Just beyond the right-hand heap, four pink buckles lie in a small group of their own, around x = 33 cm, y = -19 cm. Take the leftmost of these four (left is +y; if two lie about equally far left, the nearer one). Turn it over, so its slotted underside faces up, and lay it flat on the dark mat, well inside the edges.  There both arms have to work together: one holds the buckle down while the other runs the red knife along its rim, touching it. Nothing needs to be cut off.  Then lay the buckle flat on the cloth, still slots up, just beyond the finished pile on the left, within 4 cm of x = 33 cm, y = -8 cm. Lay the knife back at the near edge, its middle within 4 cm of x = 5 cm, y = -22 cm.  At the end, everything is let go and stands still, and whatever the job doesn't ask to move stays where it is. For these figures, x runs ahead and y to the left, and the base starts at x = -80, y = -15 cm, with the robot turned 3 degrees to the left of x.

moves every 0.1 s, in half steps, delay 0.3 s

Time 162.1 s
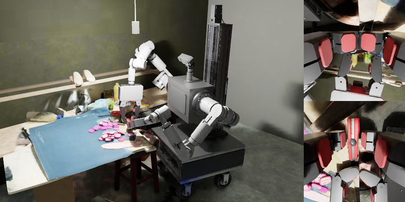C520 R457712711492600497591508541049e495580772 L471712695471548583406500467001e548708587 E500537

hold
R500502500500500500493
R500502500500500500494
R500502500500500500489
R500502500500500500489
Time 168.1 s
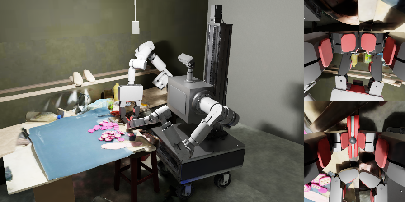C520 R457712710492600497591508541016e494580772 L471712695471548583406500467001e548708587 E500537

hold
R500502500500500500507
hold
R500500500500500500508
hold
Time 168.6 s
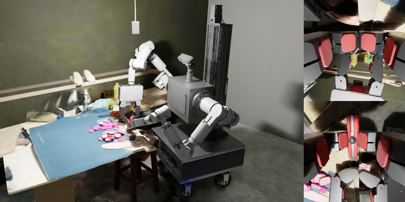C520 R457712710492600497591508541017e494580772 L471712695471548582406500467001e548708587 E500537

R500502500500500500507
hold
R500500500500500500509
R500500500500500500505
R500500500500500500510
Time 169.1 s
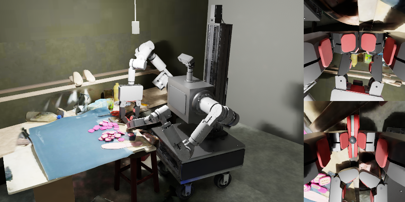C520 R457712710492600497591508542019e494580772 L471712695471548583406500467001e548708587 E500537

R500500500500500500508
hold
R500502500500500500508
hold
R500500500500500500509
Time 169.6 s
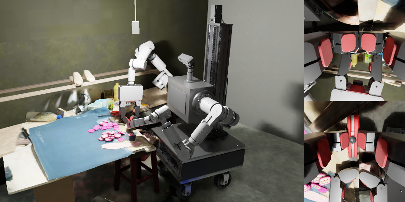C520 R457712710492600497591508541019e494580772 L471712695471548583406500467001e548708587 E500537

hold
R500500500500500500510
R500500500500500500508
hold
R500502500500500500506
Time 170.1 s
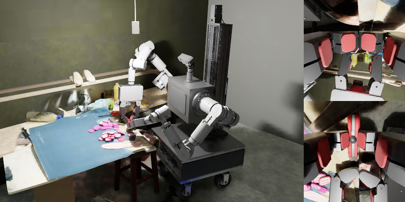C520 R457712710492600497591508542016e494580772 L471712695471548582406500467001e548708587 E500537

R500500500500500500511
R500500500500500500508
hold
R500500500500500500507
hold
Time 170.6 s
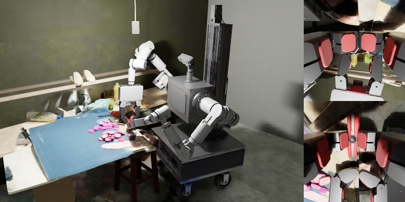C520 R457712710492600497591508541019e494580772 L471712695471548582406500467001e548708587 E500537

R500502500500500500509
R500500500500500500515
R500496500500500500524
R499498502498500504509
R499500502498500506514
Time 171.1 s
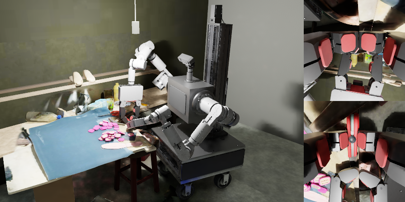C520 R457712710492600497591508541024e495580772 L471712695471548583406500467001e548708587 E500537

R499500502498500506500
R497498501498500506512
hold
hold
R500502500500500500505
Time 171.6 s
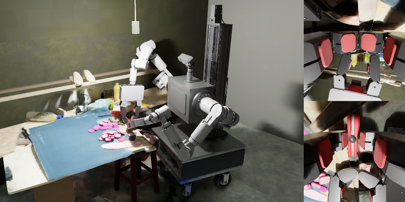C520 R457712711490599496590511541043e497579773 L471712695471548582406500467001e548708587 E500537

R500502500500500500506
hold
hold
R500500500500500500505
hold
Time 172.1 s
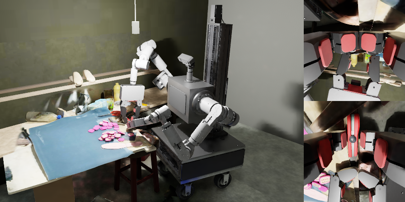C520 R457712711489599495590512541042e498578774 L471712695471548582406500467001e548708587 E500537

hold
hold
R500500500500500500507
hold
hold
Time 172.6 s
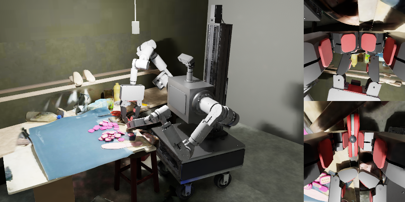C520 R457712711489599495591512541036e498578774 L471712695471548582406500467001e548708587 E500537

hold
R500502500500500500512
hold
hold
hold
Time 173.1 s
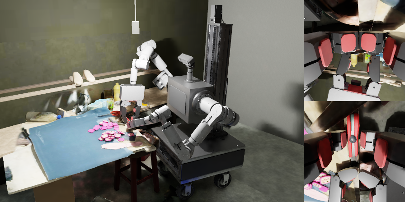C520 R457712711489599495591512541047e498578774 L471712695471548582406500467001e548708587 E500537

R500500500500500500505
hold
hold
R500502500500500500509
hold
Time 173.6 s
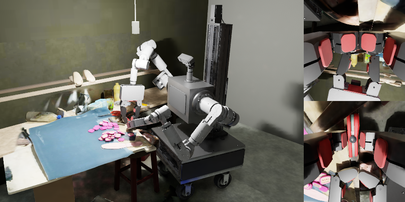C520 R457712711489599495591512541039e498578774 L471712695471548582406500467001e548708587 E500537

hold
hold
R500500500500500500507
hold
hold
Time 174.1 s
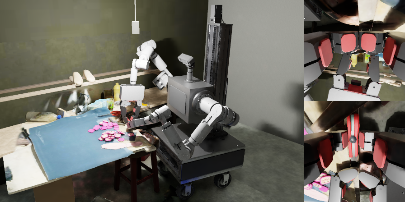C520 R457712711488599495591513541044e498578774 L471712695471548582406500467001e548708587 E500537

R500500500500500500508
hold
hold
hold
R500502500500500500507
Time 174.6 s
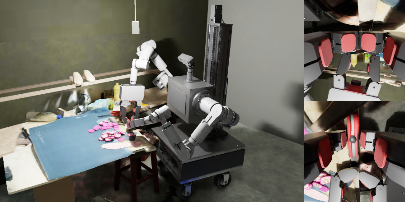C520 R457712711488599495591513541043e498578774 L471712695471548582406500467001e548708587 E500537

hold
hold
R502500501500500500509
hold
hold
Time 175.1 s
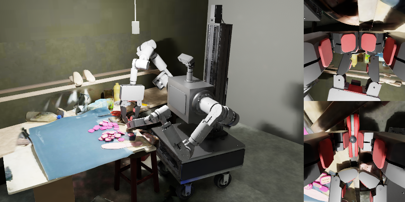C520 R457712711488599495590513541041e498578774 L471712695471548582406500467001e548708587 E500537

hold
R500500500500500500506
hold
hold
R500502500500500500508
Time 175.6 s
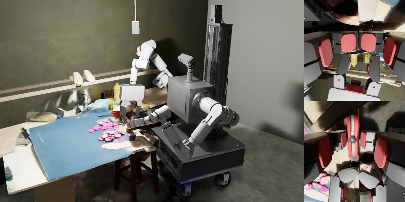C520 R457712711488599495590513541046e498578774 L471712695471548582406500467001e548708587 E500537

hold
hold
hold
R500500500500500500511
hold
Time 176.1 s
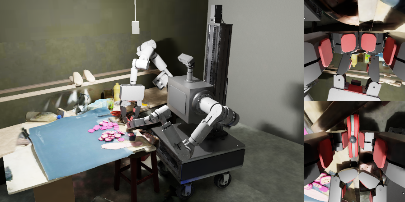C520 R457712711488599495590513541037e498578774 L471712695471548582406500467001e548708587 E500537

hold
R500500500500500500507
hold
hold
hold
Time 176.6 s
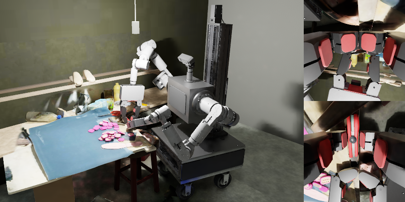C520 R457712711488599495590513541045e498578774 L471712695471548582406500467001e548708587 E500537

R500502500500500500510
hold
hold
R500500500500500500507
hold
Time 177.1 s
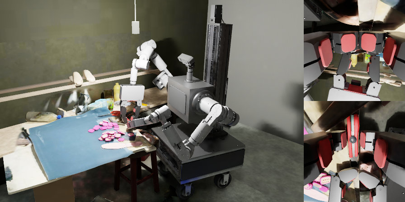C520 R457712711488599495590513541040e498578774 L471712695471548582406500467001e548708587 E500537

hold
hold
R500500500500500500509
hold
hold
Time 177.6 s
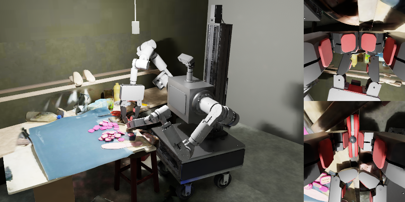C520 R457712711488599495590513541042e498578774 L471712695471548582406500467001e548708587 E500537

R500502500500500500509
hold
hold
R500500500500500500505
hold
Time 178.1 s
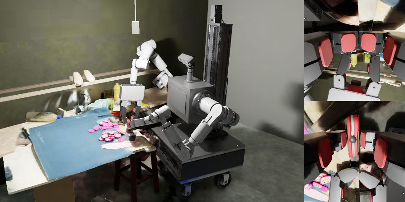C520 R457712711488599495590513541041e498578774 L471712695471548582406500467001e548708587 E500537

hold
hold
R500500500500500500509
hold
hold
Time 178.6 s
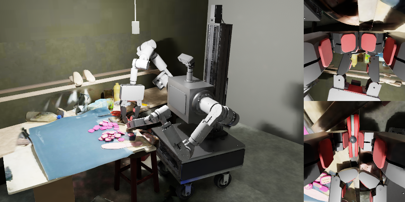C520 R457712711488599495590513541042e498578774 L471712695471548582406500467001e548708587 E500537

R500502500500500500509
hold
hold
R500502500500500500505
R500502500500500500505
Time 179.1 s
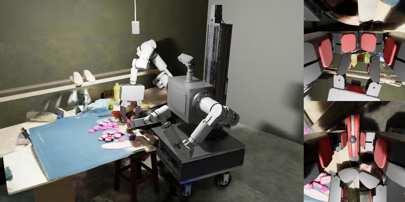C520 R457712711488599495590513541041e498578774 L471712695471548582406500467001e548708587 E500537

R500504500
R500506500
R500504500500500500511
hold
R500502500500500500484
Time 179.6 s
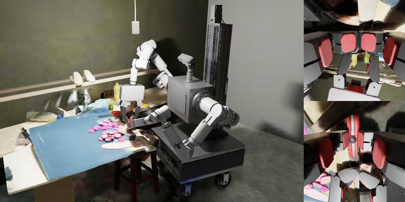C520 R457712711488599495590513541040e498578774 L471712695471548582406500467001e548708587 E500537

R500502500500500500484
R499502502500500500488
R500504500500500500484
R500504500500500500493
hold
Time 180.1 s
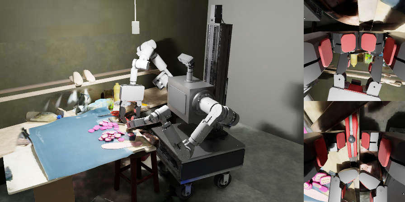C520 R457712711488599495590513541025e498578774 L471712695471548582406500467001e548708587 E500537

R500504500
R500506500
hold
hold
hold
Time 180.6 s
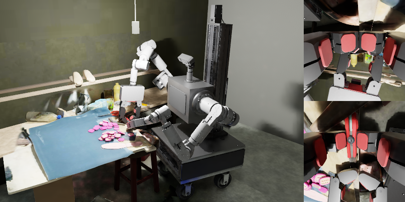C520 R457713711488599495590513541004e498578774 L471712695471548582406500467001e548707587 E500537

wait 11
L501496498
L500490494
L503484488
L506478485
L507478483
L505486489
R503500499 L500496485
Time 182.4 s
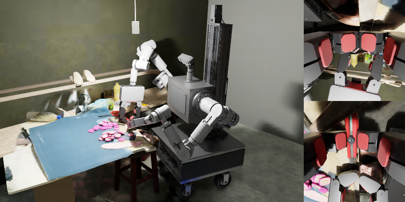C520 R457713711488599495590513541003e498578773 L472711694471549582406500467001e547707586 E500537

R504500500 L497498477
R504500500 L494500472
R505498498 L494498472
R503500497 L495500474
R503500499 L495500474
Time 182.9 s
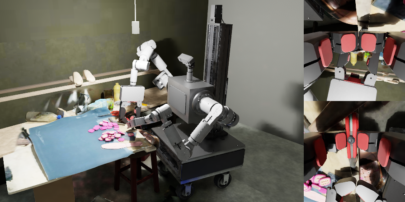C520 R457714711488599495591513540003e498578773 L473708689471549582406501467001e547705583 E500537

R504498500 L495498474
R505498498 L494498472
R505500498 L496500472
R504500500 L497500477
R503498499 L497498477
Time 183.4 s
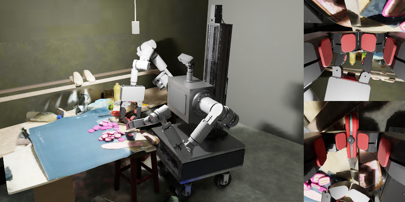C520 R458713711488599495590513541003e498578773 L471708682471549582406501467001e547704579 E500537

R503498499 L495498474
R503498499 L495500476
R502496501 L496500479
L497500481
R500498500 L498500484
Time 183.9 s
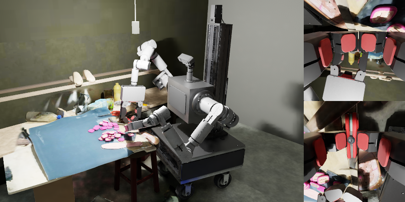C520 R459713710488599495590513541003e499578773 L470708675471549582406501467001e548703576 E500537

L498498488
R501498498 L498498488
L498500488
R502498501 L498500488e498502506
R502498501 L498500490e498502506
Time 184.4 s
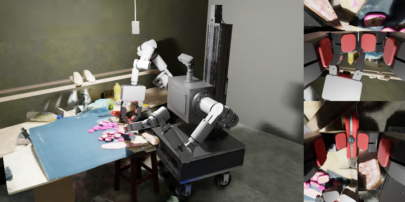C520 R459713710488599495590513541003e499578773 L469708671471549582406501467001e548702573 E500537

L499500491
R500498500 L499500491
L499498493
L498500495
R500498500 L498500495
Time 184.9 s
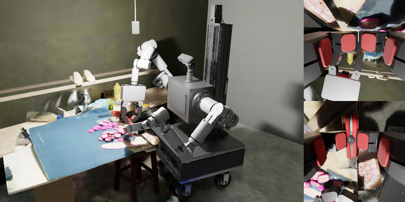C520 R459712710488599495590513541003e499578773 L469708668471549582406501467001e548702573 E500537

L499500493
L500500494
R500498500 L500500496
L500500496
L500500496
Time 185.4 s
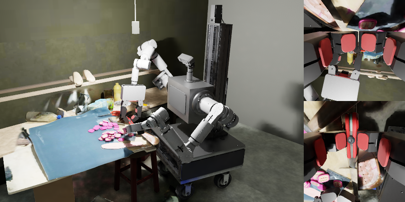C520 R459712710488599495590513541003e500578773 L468708667471549582406501467001e548701572 E500537

L500500496
R501500498 L498500495e496502509
R501498498 L498500495e496502509
L499498497
L499498497
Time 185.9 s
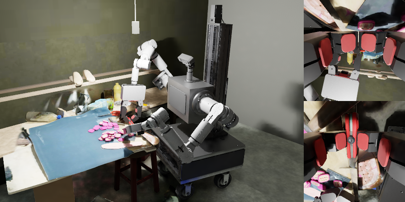C520 R459712710488599495590513541003e500578774 L468708666471549582406501467001e548701572 E500537

L500500496
hold
hold
hold
hold
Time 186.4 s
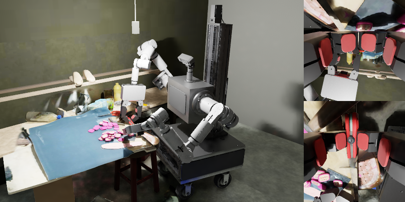C520 R459711710488599495590513541003e500578773 L468708664471549582406501466001e548701572 E500537

R500480474502500501497
R501462446506502502497
R501476451
R500494468504500502497
R497500477504500502497
R495500474504500502497
R497500477
